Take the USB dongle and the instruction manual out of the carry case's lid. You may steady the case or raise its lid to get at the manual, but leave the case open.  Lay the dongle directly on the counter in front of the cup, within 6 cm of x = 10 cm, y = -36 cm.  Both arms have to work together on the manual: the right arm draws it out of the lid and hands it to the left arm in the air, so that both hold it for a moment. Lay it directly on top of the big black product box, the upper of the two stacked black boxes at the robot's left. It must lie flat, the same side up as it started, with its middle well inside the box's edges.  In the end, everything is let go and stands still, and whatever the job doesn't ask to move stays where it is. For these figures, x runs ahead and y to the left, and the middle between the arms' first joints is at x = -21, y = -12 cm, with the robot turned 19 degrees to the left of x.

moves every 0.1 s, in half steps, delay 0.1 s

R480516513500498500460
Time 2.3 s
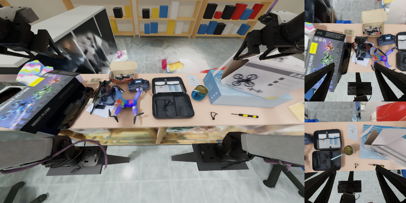C555 R589540325501590545600499501090 L410540323498588547600501503090

R459532529500498500460
R443546541500496500473
R443546550503500500494
R448544556
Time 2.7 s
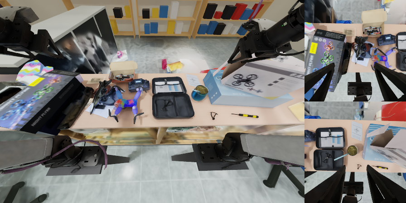C555 R581546328498591542600499506047 L410540323498588547600501503090

R449544557506504500500
R448544559506504500500
R446544560506504500500
R446542560506504500500
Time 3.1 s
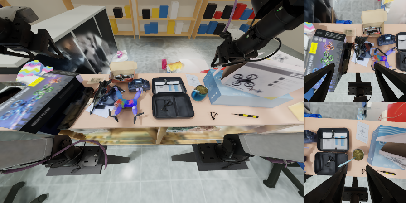C555 R572554335497591541600500509045 L410540323498588547600501503090

R445544558506504500500
R445544558506504500500
R444544557506504500500
R444546557506502500500
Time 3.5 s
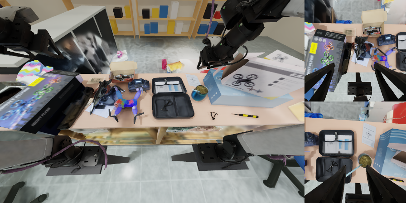C555 R562562342496591540599500510045 L410540323498588547600501503090

R442546556506502500500
R442546556
R442546556506502500500
R441544557506502500500
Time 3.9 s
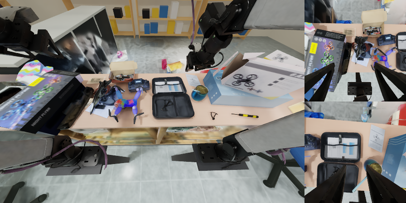C555 R552571349496592539599500512045 L410540323498588547600501503090

R441538560507500502500
R441536563510500502500
R439536564511500503500
R447534557510502502500
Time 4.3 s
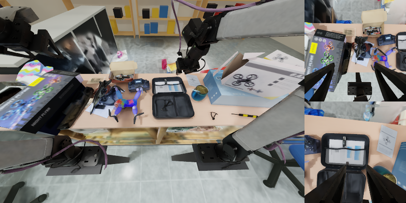C555 R542582355495592538599500514045 L410540323498588547600501503090

R449540554510502502500
R454542550510504502500
R460540548510504502500
R470524538510504502500
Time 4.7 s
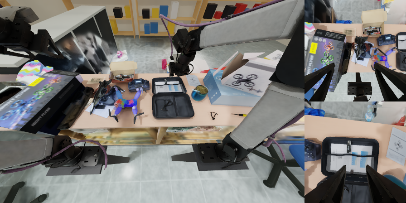C555 R536591360495592538599500514045 L410540323498588547600501503090

R476516536510504502500
R479512533510502502500
R479516533508502500500
R479518527507502499500
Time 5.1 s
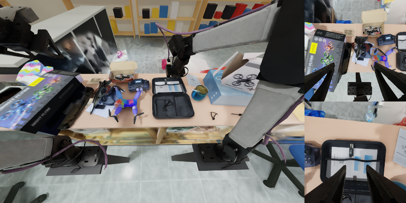C555 R533595362494592539599500514045 L410540323498588547600501503090

R482514525507502499500
R483508523507502499500
R485506525507502502500
R485508525506502500500
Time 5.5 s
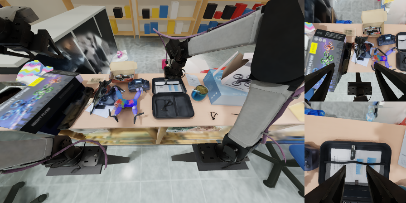C555 R531598364495592539599500514045 L410540323498588547600501503090

R485510522
R486506521
R489500515
R492496515506502500500
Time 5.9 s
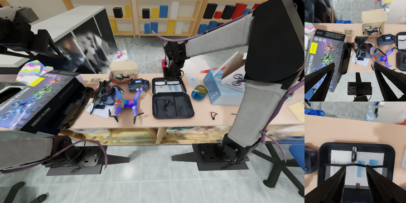C555 R530600365495592539599500514045 L410540323498588547600501503090

R492494515506502500500
R492494515
R494496514
R494496511
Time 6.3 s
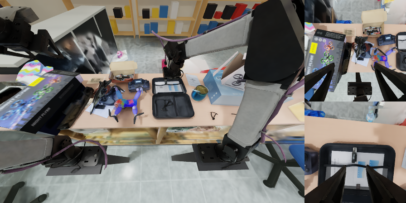C555 R530600366495591540599500513045 L410540323498588547600501503090

R497500506
hold
hold
hold
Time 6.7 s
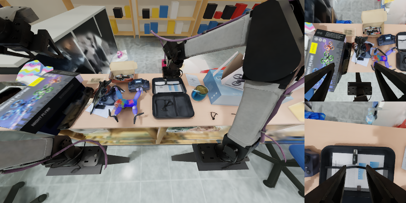C555 R529600366495591542599500513045 L410540323498588547600501503090

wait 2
R498520507500504500500
R498536510500506500500
R497540511500508500500
R497538508500508500500
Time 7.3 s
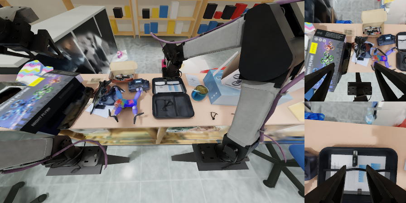C555 R529603368496591542599499511045 L410540323498588547600501503090

R495528507501506501500
R495522507501506501500
R497522506
R500522503500504500500
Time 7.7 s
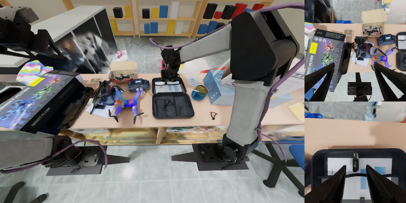C555 R528608369497591542600500508045 L410540323498588547600501503090

R500516503
R501516501
R500516500
R501518499
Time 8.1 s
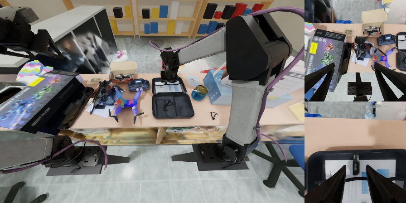C555 R528610370497591542600500507045 L410540323498588547600501503090

R502516496
R505512493
R503510492
R505510490
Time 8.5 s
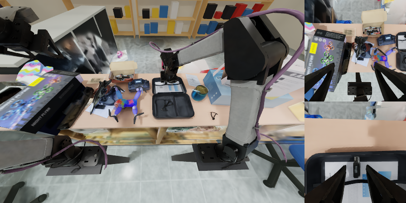C555 R528611370497590543600500507045 L410540323498588547600501503090

R505510490
R505510490
R503508492
R502504496
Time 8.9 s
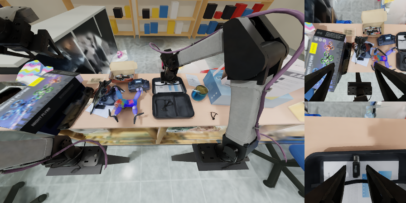C555 R528612370497591542600500506045 L410540323498588547600501503090

hold
hold
hold
R501500499500502500463
R501500499500502500463
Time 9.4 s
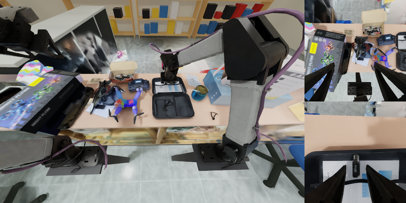C555 R528612369498591542600500506028 L410540323498588547600501503090

R501500499500500500480
R500500500500500500493
R501500499500500500493
R500500500500500500493
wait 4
R500468500
R500438500
R509406489
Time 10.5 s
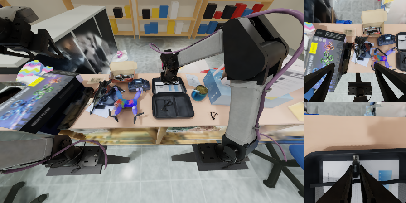C555 R529612369498591542600499506016 L410540323498588547600501503090

R516378479
R533352462506500503490
R549346447508500503490
R564360425
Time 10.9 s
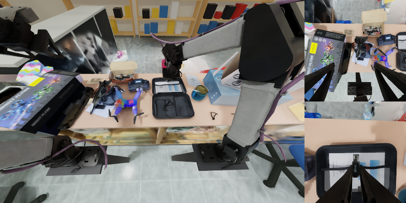C555 R531599365498591541600499506016 L410540323498588547600501503090

R576380414
R574410418
R566430424
R557444426
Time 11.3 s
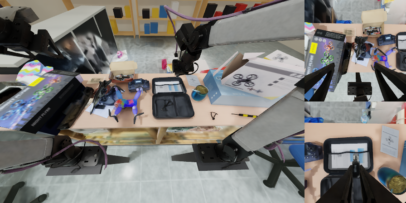C555 R541581354499590544600499505016 L410540323498588547600501503090

R556456425496498501490
R556462425499500501490
R557466423500502503490
R557472423500502503490
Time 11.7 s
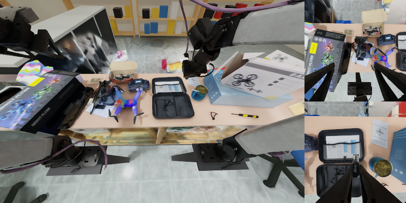C555 R550576342500591542600498503016 L410540323498588547600501503090

R557478423501502504490
R557482423501502504490
R539486445
R538486446500500503490
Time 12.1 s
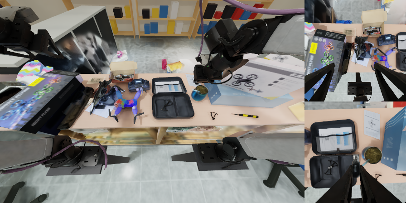C555 R560575331501591542600499499016 L410540323498588547600501503090

R539488442500500503490
R551490426500502503490
R538486441
R537492442500500503490
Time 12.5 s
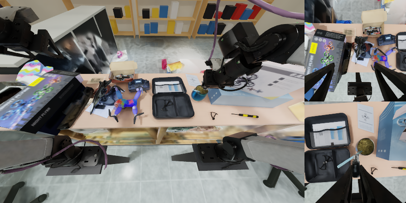C555 R567574322503590543600499496016 L410540323498588547600501503090

R538504441
R544510435499500501490
R537526439
R525544450
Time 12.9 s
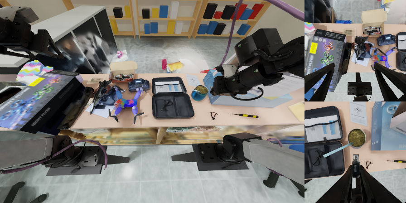C555 R575576313505590542600498492016 L410540323498588547600501503090

R514542465500494503490
R503548489504494504490
R495550510510494505490
R494560514510494505490
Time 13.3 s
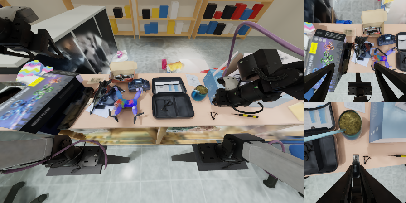C555 R579586306505592538600498492016 L410540323498588547600501503090

R494564517511496503490
R495560524514496503490
R495558527515496505490
R494532529515496505490
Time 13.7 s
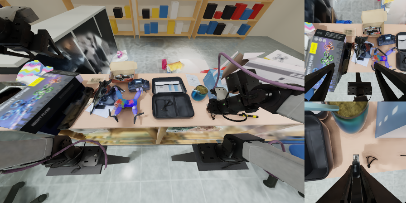C555 R579600304505593536600498493016 L410540323498588547600501503090

R496520534517496504490
R496514534517498504490
R495522527514498503490
R495520521511498503490
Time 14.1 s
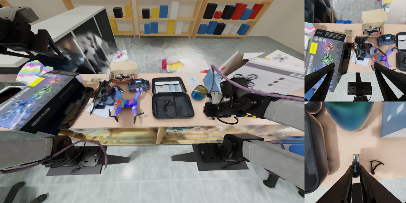C555 R579607305504592538600498494016 L410540323498588547600501503090

R495512524513498505490
R495504524514498503490
R495502524511498503490
R495502521511498503490
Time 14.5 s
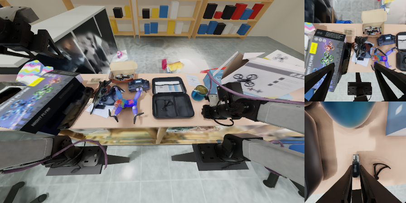C555 R579612305504592539600498494016 L410540323498588547600501503090

R495504518508498503490
R495506515508498503490
R495500515508498503490
R495500510506498503490
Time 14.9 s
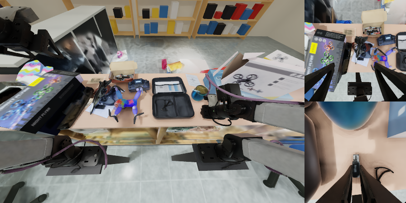C555 R578613307504591541600498493016 L410540323498588547600501503090

R496500501
R497502500
R496502498
R496502498
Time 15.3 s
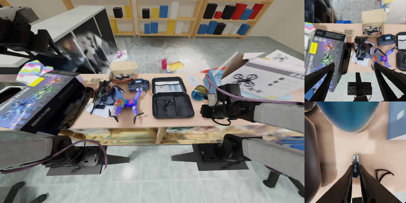C555 R578613308504590543600499493016 L410540323498588547600501503090

R496500498
R497502497
R497502497
R497502497
R497502497
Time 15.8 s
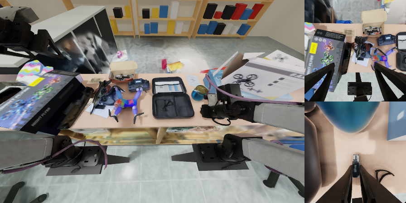C555 R578613308504590543600499494016 L410540323498588547600501503090

R497502497
R497502497499498501521
R497500497499498501521
R497500497499500501516
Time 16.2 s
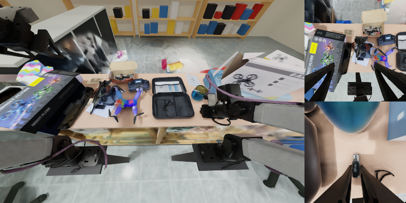C555 R578613308503590544600499494027 L410540323498588547600501503090

R497502497
R499502496
R499500496
R499500496
R499500496
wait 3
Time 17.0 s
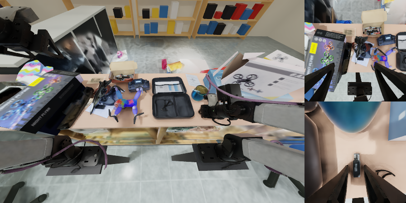C555 R578613308503590543600500495035 L410540323498588547600501503090

hold
hold
hold
R501482501 L527512508497506500460
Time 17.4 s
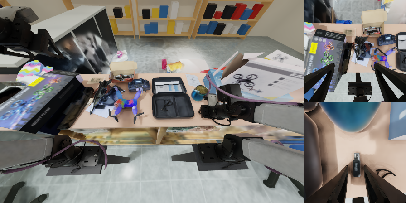C555 R578613308502590543600500495035 L410540323498588547600501503090

R500464500 L553524516497512500460
R501446504 L575534523497516500460
R502420514 L577538525496514498460
R502404520507500499500 L572534529497512500460
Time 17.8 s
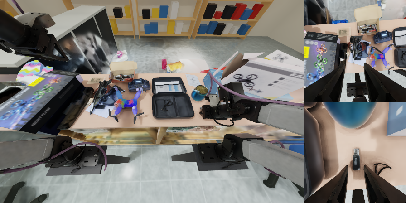C555 R578610305503592540600500494035 L419544325502589545600501493033

R501398516 L571534533497512500477
R501398510 L571538533497512500500
R501400504 L572540531497512500500
R501400504 L572538531497510500500
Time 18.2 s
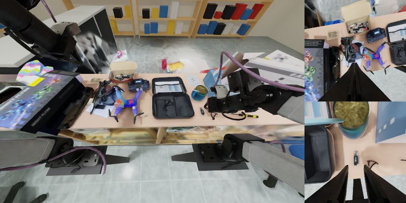C555 R578595307503591542600500494035 L432549329507590542598501482000

R498406513 L575536532497512500500
R495412518 L575538534497512500500
R492420524 L575538532497512500500
R484436539497498500514 L575538532497512500500
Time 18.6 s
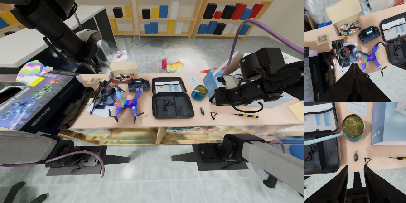C555 R577582308502591541600500495035 L445555333511591539596500472000

R478448556493498501514 L578536532497512500500
R474456567490496501508 L578534532497514500500
R467468579490496501500 L579530536499514499500
R462478586490496501500 L582522539503514497500
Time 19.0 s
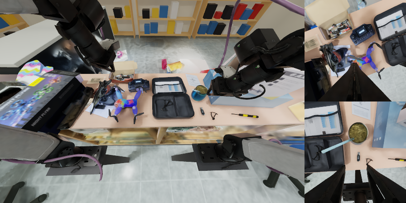C555 R574576314501595531600500497049 L458563336514593533593500463000

R458480593491496502500 L583518540503514497500
R458484596491496502500 L585518536502516496500
R456486594490496504500 L585520536500516497500
R453488594490496504500 L585524533500516497500
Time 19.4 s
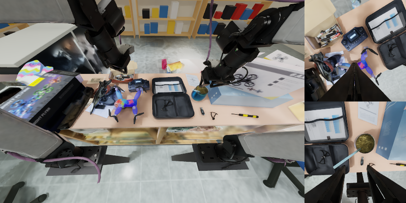C555 R567576328500598519600500500049 L472569341517594531589499454000

R452490593488494505500 L586526532500518497500
R452492590487494504500 L588528531499518496500
R454494586486494505500 L588526531497520497500
R455502579484494504500 L588530531497522497500
